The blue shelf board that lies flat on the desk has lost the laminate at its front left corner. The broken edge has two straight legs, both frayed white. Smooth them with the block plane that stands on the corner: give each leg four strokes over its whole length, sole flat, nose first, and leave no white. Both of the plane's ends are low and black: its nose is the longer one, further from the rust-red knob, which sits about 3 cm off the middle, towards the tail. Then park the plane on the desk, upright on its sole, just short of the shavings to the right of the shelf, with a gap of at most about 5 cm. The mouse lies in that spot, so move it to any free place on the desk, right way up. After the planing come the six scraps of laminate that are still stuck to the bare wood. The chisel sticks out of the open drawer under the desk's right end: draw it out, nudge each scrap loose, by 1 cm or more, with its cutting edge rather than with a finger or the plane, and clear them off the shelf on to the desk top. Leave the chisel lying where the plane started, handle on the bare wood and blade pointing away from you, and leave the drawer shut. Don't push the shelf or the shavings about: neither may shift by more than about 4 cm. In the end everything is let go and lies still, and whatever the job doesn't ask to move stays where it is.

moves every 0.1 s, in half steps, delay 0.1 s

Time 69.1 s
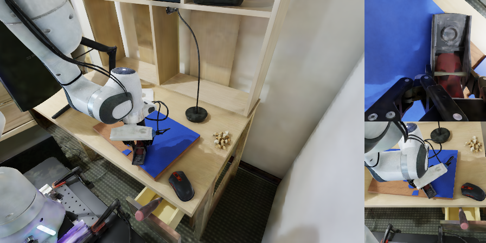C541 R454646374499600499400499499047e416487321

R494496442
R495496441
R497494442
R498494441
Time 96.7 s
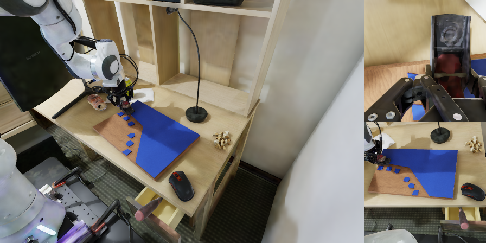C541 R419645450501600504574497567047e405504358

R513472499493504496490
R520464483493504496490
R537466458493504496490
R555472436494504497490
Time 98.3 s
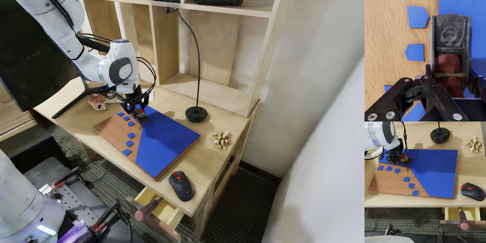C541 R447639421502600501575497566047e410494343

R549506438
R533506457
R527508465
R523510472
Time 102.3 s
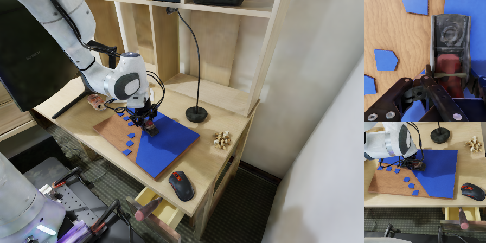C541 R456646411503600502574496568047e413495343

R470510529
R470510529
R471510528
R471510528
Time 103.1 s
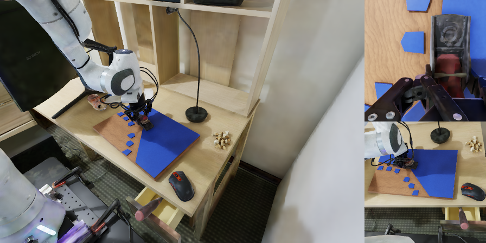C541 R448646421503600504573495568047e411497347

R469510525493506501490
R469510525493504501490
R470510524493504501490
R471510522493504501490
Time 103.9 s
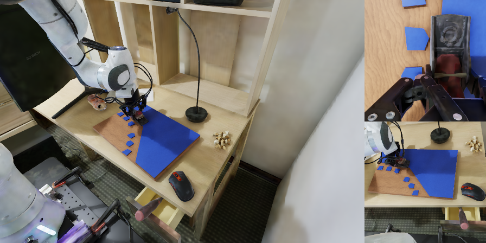C541 R440646429503600504574495567047e408499351

R470512524494504500490
R469512522493504501490
R500500500500500500490
R500500500
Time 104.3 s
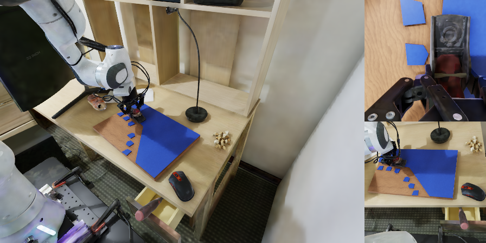C541 R437646433503600505573494568047e407499352

R503500494
R501500496
R501500496
hold
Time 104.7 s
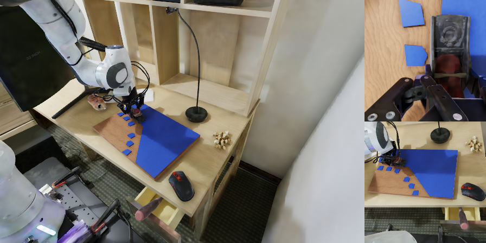C541 R437646433503600505573494568047e407500352

R494504497496502501490
R487508498493506501490
R482506504493506501490
R476506510493506501490
R474506514493506501490
R476506515493504501490
R479506515493504501490
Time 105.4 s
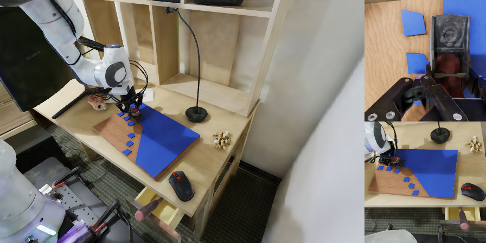C541 R434646436503600504574495568047e406500354

R480506517493506501490
R480508517494506500490
R479508518494506500490
R477508517494504500490
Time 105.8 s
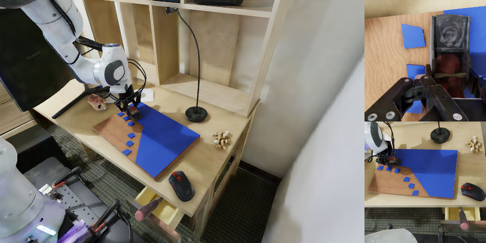C541 R432646439503600504574495567047e405501355

R479508515493504501490
R479508515493504501490
R480508517493506501490
R480508517494506500490
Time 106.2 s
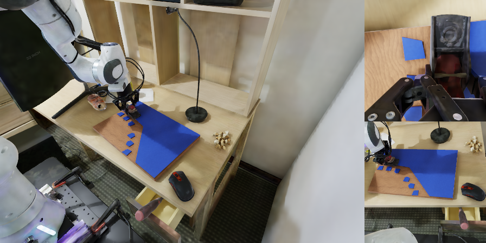C541 R429646442503600504573495568047e403502356

R477508517494506500490
R477508517494504500490
R477508517493504501490
R480508517493504501490
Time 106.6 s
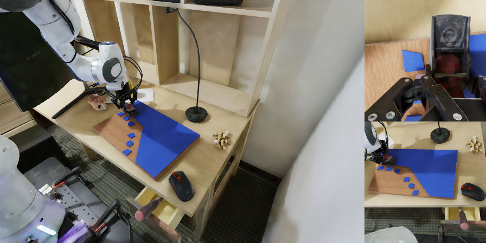C541 R426646445503600504574495568047e402503358

R480508517494506500490
R479508518494506500490
R477508517494506500490
R477508517493504501490
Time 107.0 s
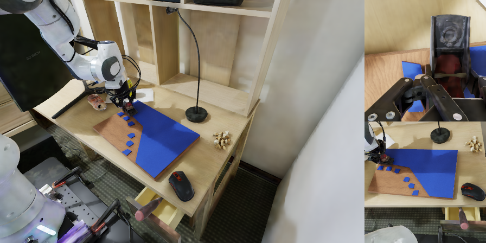C541 R423646448503600505574495567047e402504359

R479508515493504501490
R481508512494504500490
R486508508494506500490
R490492504494506500490
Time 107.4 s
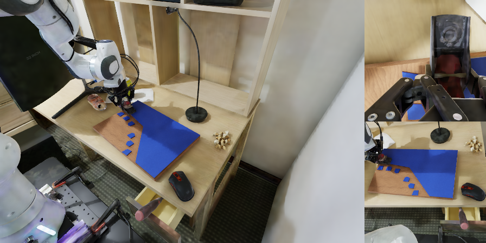C541 R421646451503600504573495568047e401505360

R493476498494506500490
R506464486494506500490
R516454473494506500490
R536454448494504500490
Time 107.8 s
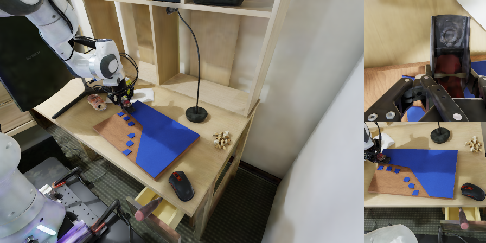C541 R421644452503600504574495567047e401505360

R549456427494504500490
R549462416494502503490
R554470406494500503490
R554476403
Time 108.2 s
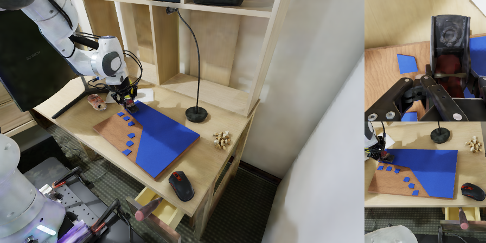C541 R428641446504600503575495566047e402502356

R545480412
R545482412
R548482412
R542482420
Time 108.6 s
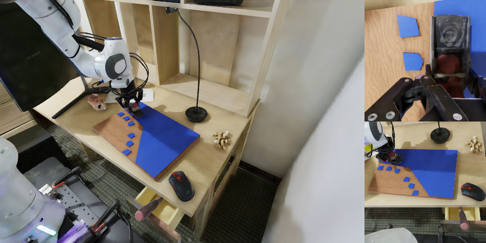C541 R437640435503600501575497566047e404498351

R548482417
R549482416
R544484421
R546488419
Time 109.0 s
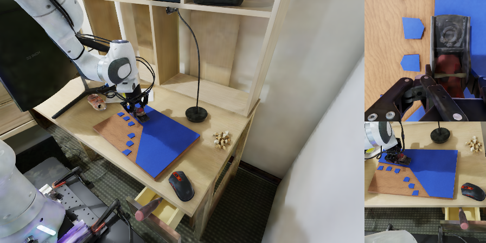C541 R446640425503600501575497566047e407496347

R544490421
R541492424
R525490442
R519494451
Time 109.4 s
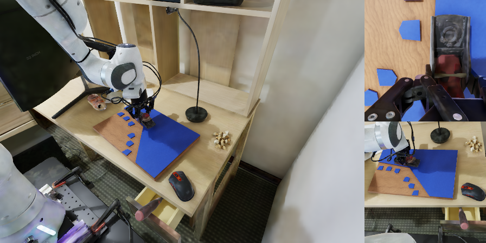C541 R453641416503600501575497566047e409495344

R515496458
R515496461
R515496461
R513496465
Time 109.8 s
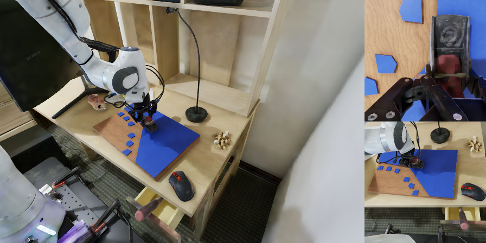C541 R456642412503600501575497566047e410494343

R509496469
R509496472
R507496473
R507496473
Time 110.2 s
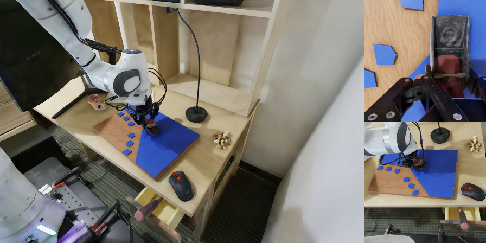C541 R458643409503600501575497566047e411494343

R505496476
R503494480
R499492484
R497492486
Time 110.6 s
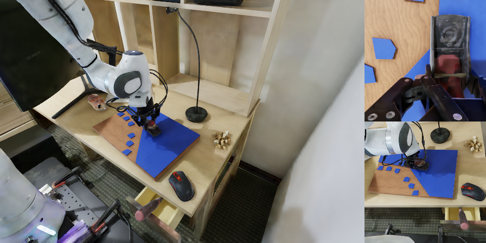C541 R459644407503600501575497566047e411494342

R496492487
R496492487
R497490489
R496490493
R494490497
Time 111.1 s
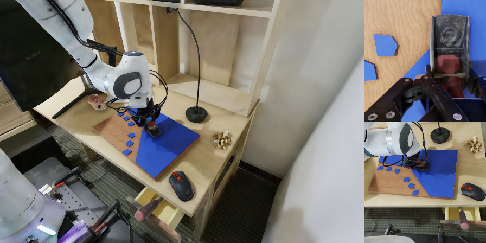C541 R460643406503600501575497566047e411494341

R494494500
R496498501
hold
hold
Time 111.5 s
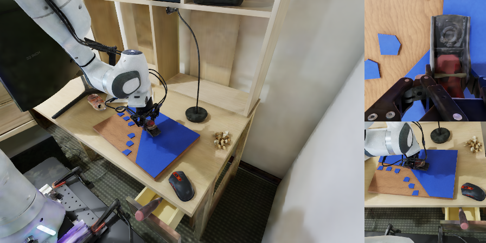C541 R459642406503600502575497566047e411493340

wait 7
R501512504
R501520507
R500524508
R498526513
R497522520
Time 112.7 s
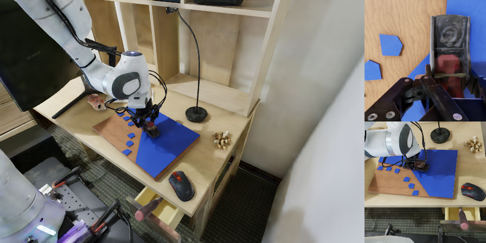C541 R458644405502600501575498566047e411494341

R495518524
R490514532
R484512538
R480512542
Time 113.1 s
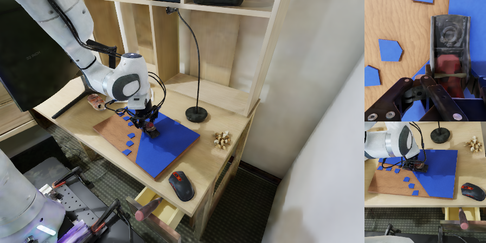C541 R457645407502600501574498567047e412495343

R475514543
R474512545
R472512543
R472512543
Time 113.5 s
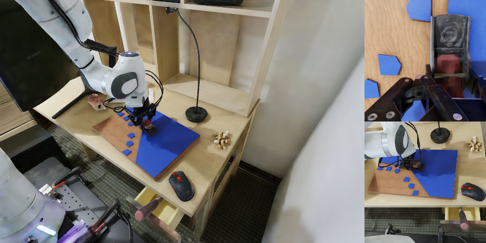C541 R453646412502600502573497568047e411495345

R473512541
R473512541
R473512541
R471512539497506500490
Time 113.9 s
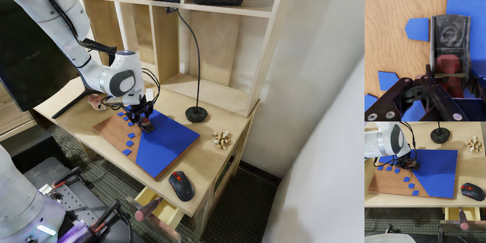C541 R450646416502600503573496568047e410496346

R471512539497506500490
R470512538497506500490
R470512538496504499490
R468512536494504500490
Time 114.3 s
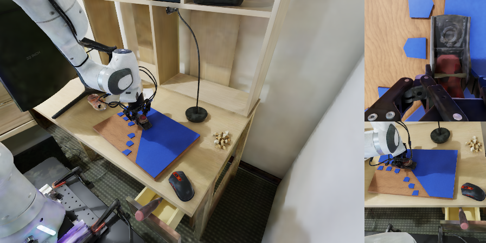C541 R446646422502600504574495567047e408497348

R470514535494504500490
R473514535494504500490
R473514535494504500490
R473514535494504500490
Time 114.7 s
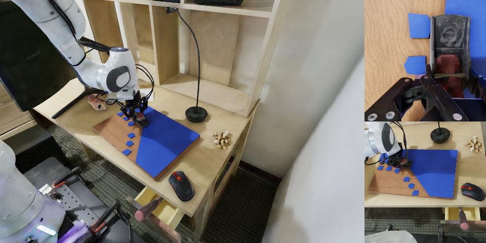C541 R442646426502600504574496567047e407498350

R471514536496504499490
R468514536496504499490
R470514535496504499490
R470514535494504500490
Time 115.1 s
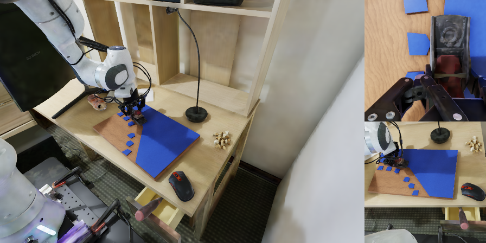C541 R438646431502600504574495567047e405499352

R471514536493504498490
R471514536493504498490
R471514536494504497490
R473514535494504497490
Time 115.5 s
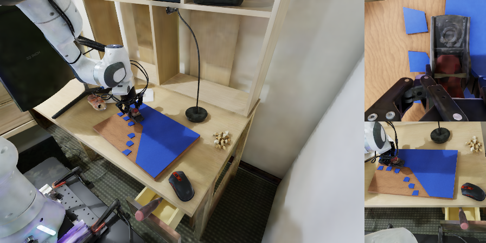C541 R434646435502600504574496567047e404500354

R474516534494504497490
R474514534494504497490
R474514534494504497490
R473514535494504497490
